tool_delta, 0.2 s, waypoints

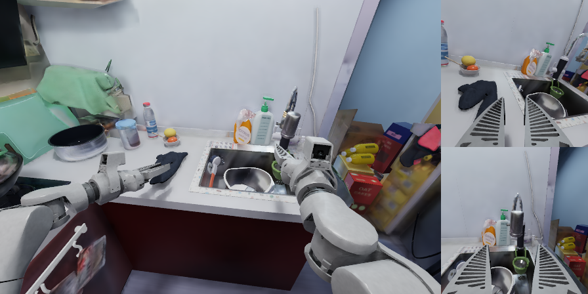R 230 300 459, 20 18 96, 98 0 -20, 94. L -219 433 535, 50 30 81, 86 -26 -44, 40. Base. Camera 554, 1 54 84, 100 -1 0

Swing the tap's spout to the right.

R500499500500500500501 L499500501500500500499 B509495502
